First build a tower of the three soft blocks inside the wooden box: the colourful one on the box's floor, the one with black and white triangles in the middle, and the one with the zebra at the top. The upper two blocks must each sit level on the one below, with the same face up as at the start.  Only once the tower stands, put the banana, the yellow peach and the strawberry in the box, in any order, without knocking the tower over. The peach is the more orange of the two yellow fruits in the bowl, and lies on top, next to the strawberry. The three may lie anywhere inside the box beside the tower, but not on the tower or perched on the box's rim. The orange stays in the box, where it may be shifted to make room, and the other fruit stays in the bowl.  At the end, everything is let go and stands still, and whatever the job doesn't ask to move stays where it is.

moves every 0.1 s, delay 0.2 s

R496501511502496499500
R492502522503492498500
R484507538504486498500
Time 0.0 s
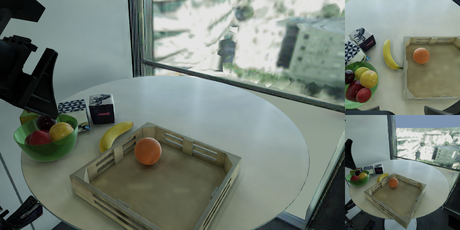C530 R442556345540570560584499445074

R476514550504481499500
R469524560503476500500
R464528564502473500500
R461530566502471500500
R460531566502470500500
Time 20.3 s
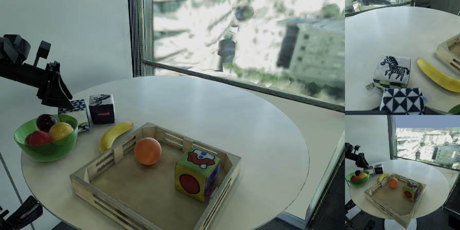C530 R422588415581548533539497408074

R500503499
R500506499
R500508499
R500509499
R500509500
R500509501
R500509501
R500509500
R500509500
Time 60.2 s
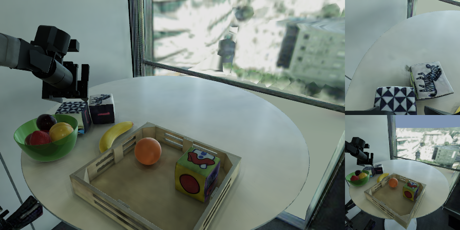C530 R426585411494559580600501507075

R500505499
R500504499
R500503500
hold
hold
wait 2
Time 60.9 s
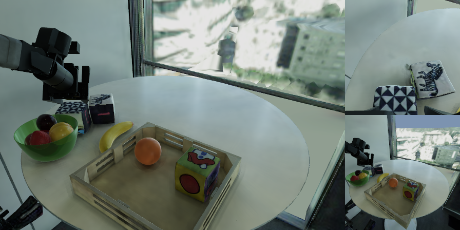C530 R426586411494560580600501507075

hold
hold
R500499500
R500500499
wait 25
R500498501
R500498501
R500498501
R500498501
R500498501
R500498501
R500498501
R500498501
R500498501
R500498501
R500498501
R500498501
R500498501
R500498501
hold
hold
hold
hold
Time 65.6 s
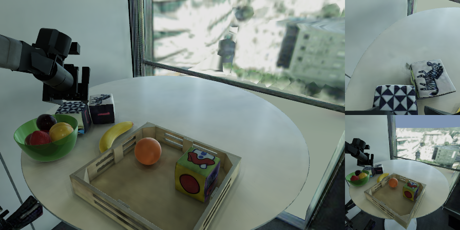C530 R426586411494560580600501507075

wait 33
R500503500
R500506500
R500506500
R500508500
R500509500
R500511500
R500512500
R500513500
R500515499
R500515498
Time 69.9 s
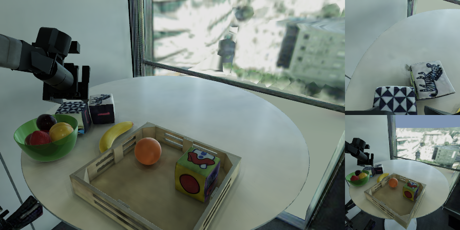C530 R426586412494559580600501507075

R499516497
R499516497
R499515497
R500514498
R499513498
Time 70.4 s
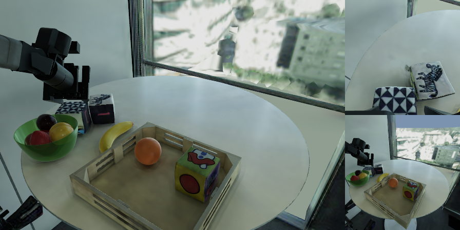C530 R426586412494559581600501507075

R500509499
R500507500
R500505500
R500502500
hold
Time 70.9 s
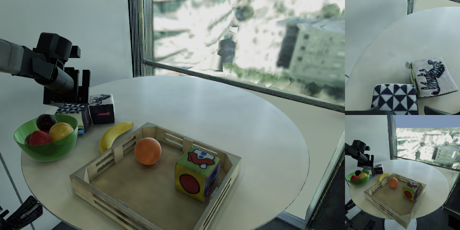C530 R426589411494560580600501507075

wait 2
R500498500
R500495500
R500491500
R500487500
R500482500
R500476500
R500476501
R500479501
R500482500
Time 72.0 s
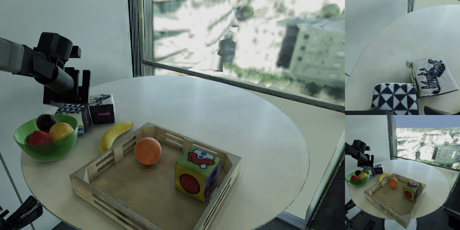C530 R426588411494561579600501507075

R500483499
R500482500
R500482501
R501482501
R501484501
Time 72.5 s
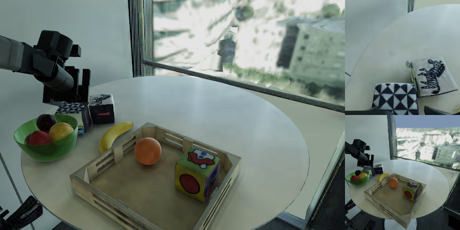C530 R426588411493562578600502507075

R500487500
R500491500
R500495501
hold
hold
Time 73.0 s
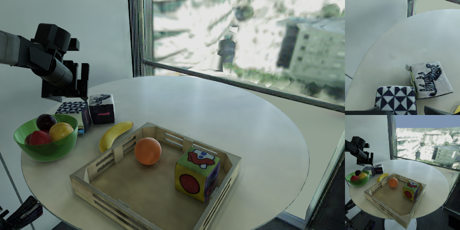C530 R426583411494560580600501507075

R500502500
R500502500
R500502500
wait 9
R500504500
R500507500
R500509500
R500510500
R500511500
R500511500
R500512500
R500512499
R500513499
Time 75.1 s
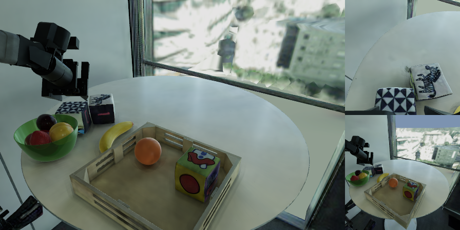C530 R426583412494559580600501507075

R500513499
R500513498
R500512498
R500510499
R500506500
R500504501
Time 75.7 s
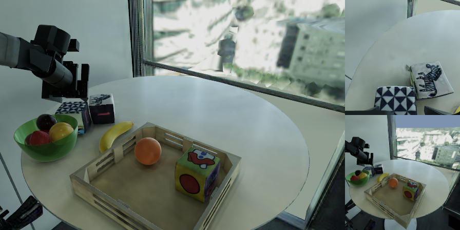C530 R426585411494560580600501507075

R500504500
R500503499
hold
hold
hold
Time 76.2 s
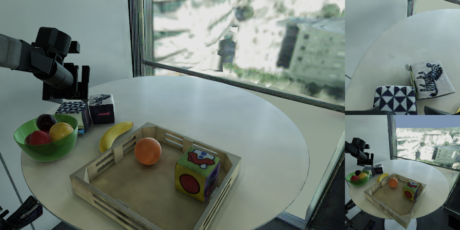C530 R426586411494560580600501507075

hold
hold
hold
hold
R500501500
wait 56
R500503500
R500506500
R500506500
R500507500
R500506501
R500505501
R501504502
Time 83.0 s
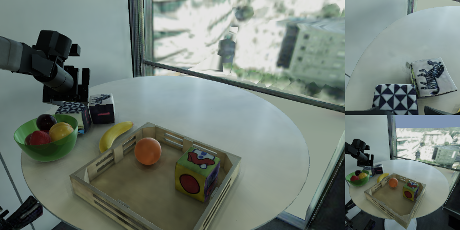C530 R426588411494561579600501507074

R501504502
R501504502
R500503501
hold
hold
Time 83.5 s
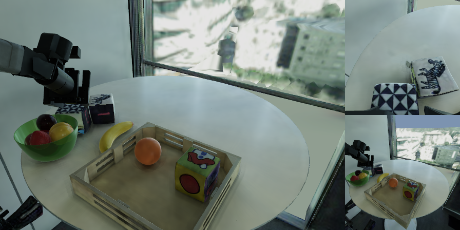C530 R426590411494561579600501507074

hold
hold
R500498501
R500495501
R500491500
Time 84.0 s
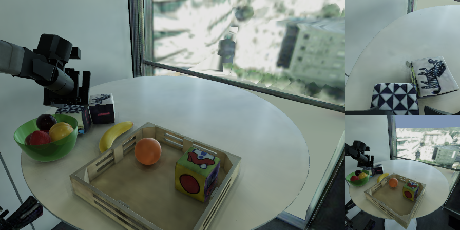C530 R426590411494560580600501507074

R500487500
R500482500
R500476500
R500476501
R501477502
R501481501
R500482500
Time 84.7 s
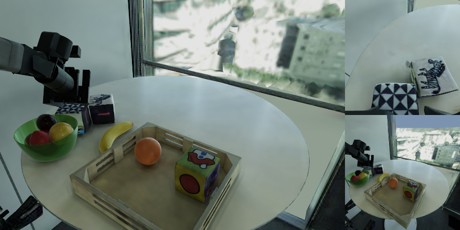C530 R426588411494561579600502507074

R500482501
R501482501
R501482502
R501484501
R500488500
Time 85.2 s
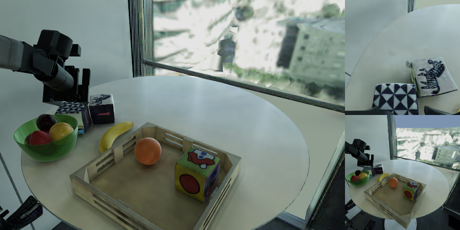C530 R426587411494562579600502507074

R500491500
R500494500
hold
hold
hold
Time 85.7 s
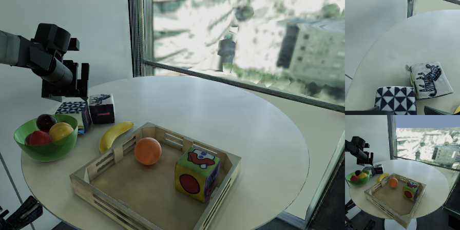C530 R426584411494560580600501507074

hold
R500504500
R500506500
R500507500
R500509500
R500509500
R500510500
R500510500
R500510500
R500510500
R500510500
R500509500
R500508500
R500506500
R500506500
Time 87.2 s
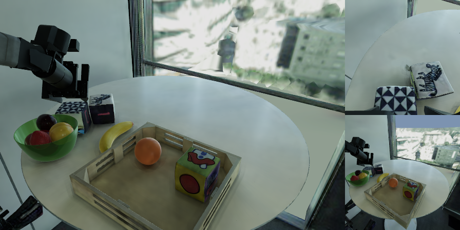C530 R426585411494560580600501507074

R500506500
R500505500
R500505500
R500505500
R500504500
R500504500
R500503500
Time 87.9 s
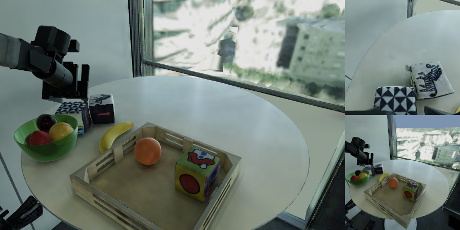C530 R426585411494560580600501507074

hold
hold
hold
hold
hold
hold
hold
R500500500
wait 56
R500503500
R500506500
R500506500
R500508499
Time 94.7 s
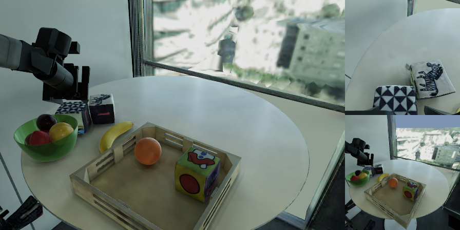C530 R426586411494560580600501507074

R500508500
R500508500
R500508500
R500507499
R500507499
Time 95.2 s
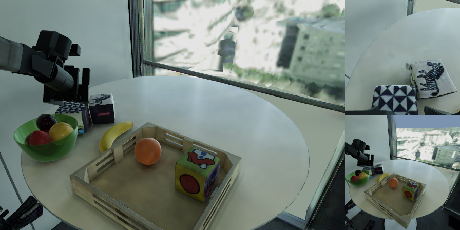C530 R426588411494560580600501507074

R500505499
R500504500
R500504500
R500504500
R500503499
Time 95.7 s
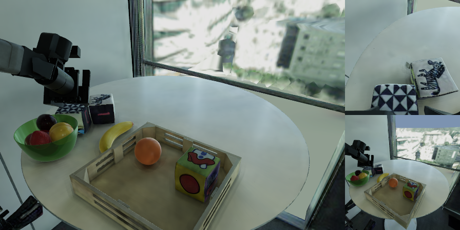C530 R426589411494560580600501507074

R500503499
R500502499
hold
hold
R500498500
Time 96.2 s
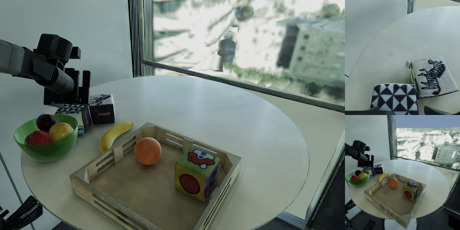C530 R426590411494560580600501507074

R500496500
R500492500
R500488500
R500482500
R500477500
R500477500
R500479501
R500482500
R500481500
R500480501
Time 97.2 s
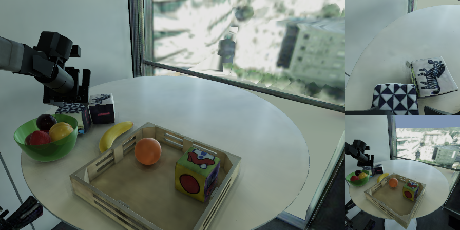C530 R426589411494561579600502507074

R501480502
R501481502
R501484502
R499488500
R500491500
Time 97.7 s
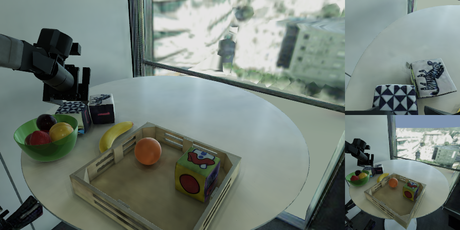C530 R426586411494561579600502507074

R500494500
R500498500
hold
hold
hold
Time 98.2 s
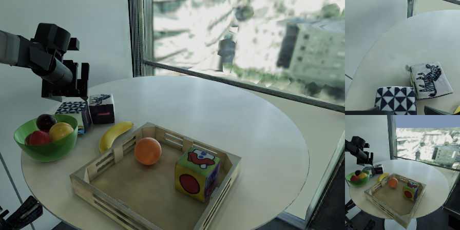C530 R426584411494560580600501507074

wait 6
R497505501
R494508502
R492510502
R491511503
R491513503
R492514503
R494514503
R496515502
R498514502
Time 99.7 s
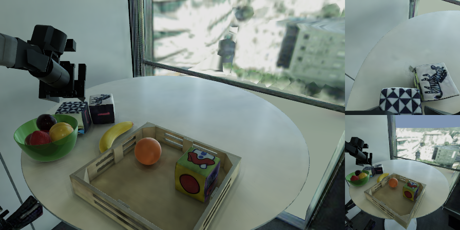C530 R423585412493560580600501508074

R499513501
R499514501
R499514500
R499513500
R498514500
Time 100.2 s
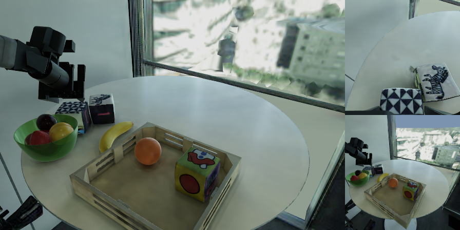C530 R423585412493559581600500508074

R498513500
R498511501
R499509501
R500508500
R501506499
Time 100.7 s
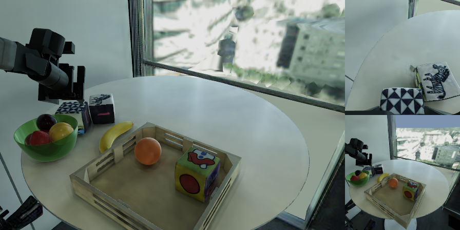C530 R422587412494559580600501507074

R500502500
R500501500
hold
hold
R501500499
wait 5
R501502499
R501505499
R500506500
R500506501
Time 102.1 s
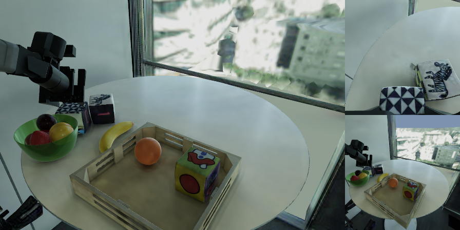C530 R422589412494560579600501507074

R500505501
R501506501
R501506501
R501506501
R500505500
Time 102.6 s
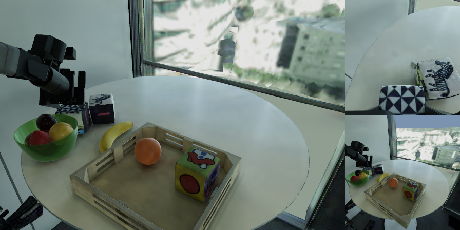C530 R422591412494560580600501507074

R500505500
R500504499
R500504499
R500504499
R500504499
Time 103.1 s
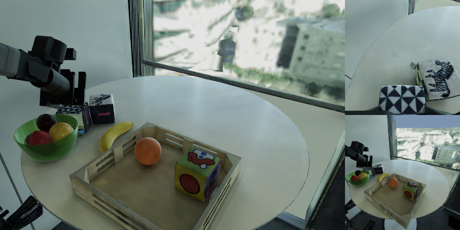C530 R422591412494560580600501507074

R500503499
R500503499
R499503499
R499502499
R499502499
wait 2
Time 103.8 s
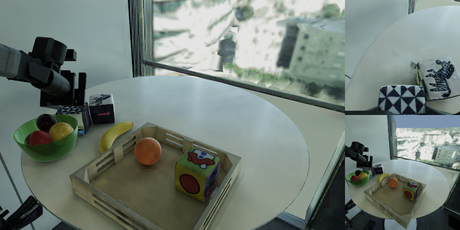C530 R422592412494560580600501507074

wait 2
R500500499500500501479
R500500499500500501479
R499500500500500500485
R499500500500499500486
R500500500500500500486
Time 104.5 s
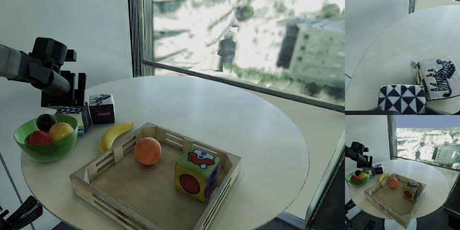C530 R422592412494560580600501507068

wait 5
R500490502
R500480505
R501462508
R502445512
R506424511
R509414506
R530431493500505500490
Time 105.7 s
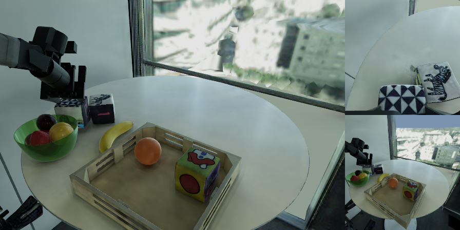C530 R423581415493560579600501507068

R550451482498509501490
R572478470496513501490
R582493465495515501490
R581496465496515500490
R574490468499513500490
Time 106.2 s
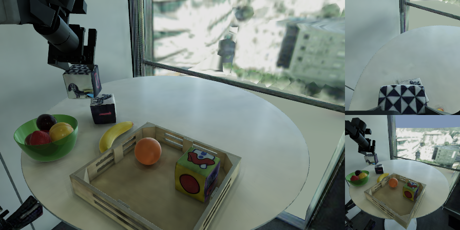C530 R442562411502559580600502495068

R568482469502511498490
R567476467503511497490
R568475463504511497490
R568476460503512497490
R565481456503512497490
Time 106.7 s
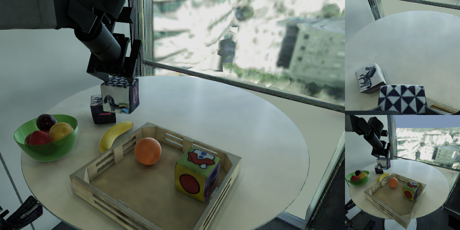C530 R471562396517562576597504475068

R563484453502512497490
R559486450502511497490
R558485449502511497490
R556484447503510496490
R554483445503508495490
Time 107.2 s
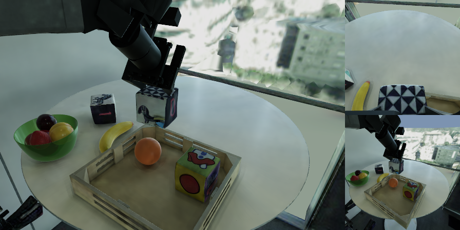C530 R497561375531562572590505457068

R547487450503506494490
R542491456503504493490
R529500471503502493490
R520507484502499494490
R510513494501498496490
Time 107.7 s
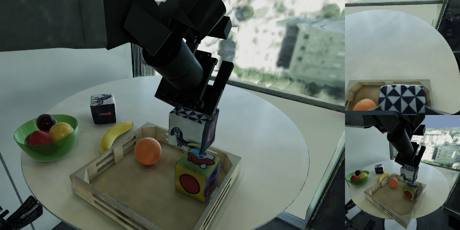C530 R516562354541561568584504446068

R506508500501498496490
R507498503502498494490
R507491503502499494490
R506488503502499494490
R506488502502499495490
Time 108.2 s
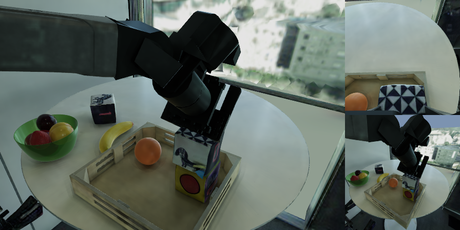C530 R517570351539563567584505447068

R506488502502499495490
R505488502502499495490
R504488503502499495490
R504489502501500496490
R502491501
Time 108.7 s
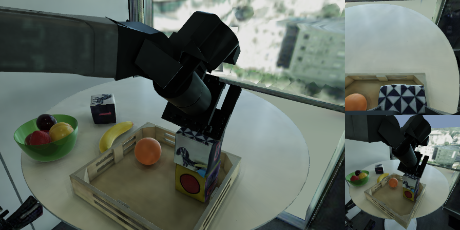C530 R517570352539562568585504447068

R501492500
R501493500
R501493499
R501493499
R501493499
R501494499
R501494500
R501494500
R501494500
R500495499
R500496499
R499498499
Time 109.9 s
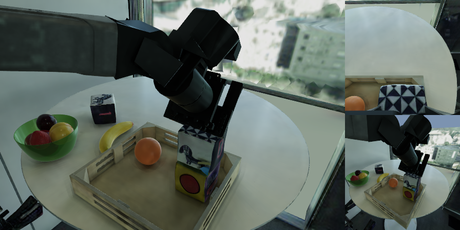C530 R518568352541560569585503447068

hold
hold
hold
R499502500
R499502500
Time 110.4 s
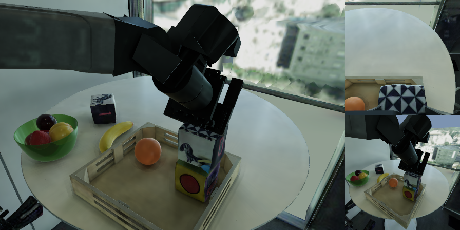C530 R518567352541560569585502447068

R499502500500500501514
R499502500500500501507
R499502500500500501506
R499502500
R499502500
R499502500
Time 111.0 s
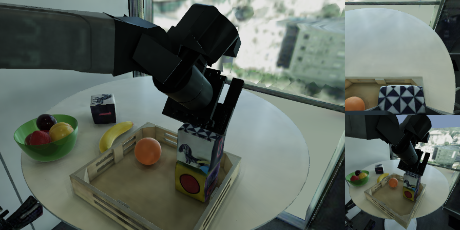C530 R518567352541560569585502447075

hold
R499502500
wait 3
R499501500500500500493
R500501500500500500493
hold
R500501500500500500505
hold
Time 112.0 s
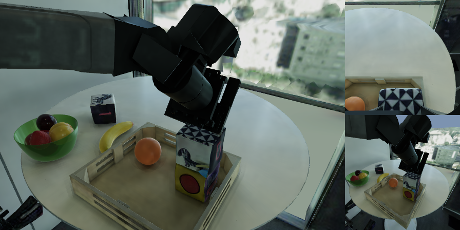C530 R518567352541560569585502447069

R500500500
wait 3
R500500500500500500506
R500500500500500500506
hold
hold
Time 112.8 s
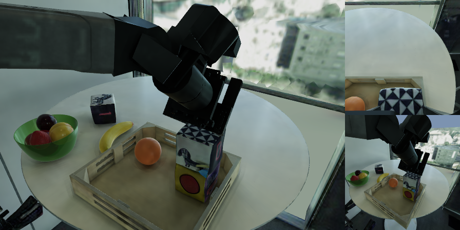C530 R518567352541560569585502447074

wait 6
R499487502501500499500
R498475503503499498500
R490472518504495497500
R482471534506491496500
R469483553506485497500
R459493568506481498500
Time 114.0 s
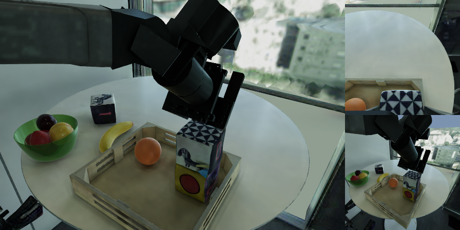C530 R518563354541558570586501449074

R456500574506479498500
R457504572506479497500
R459511568506480498500
R460518565505481498500
R458527563504481499500
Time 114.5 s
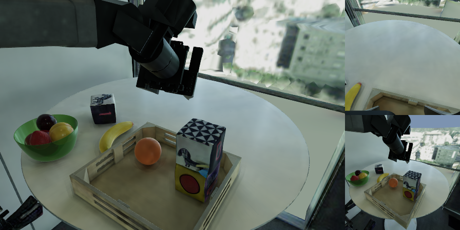C530 R498559380522552583596502473074

R455534562503481500500
R451538560502481501500
R449539557502481501500
R447540555502482501500
R445540553502482501500
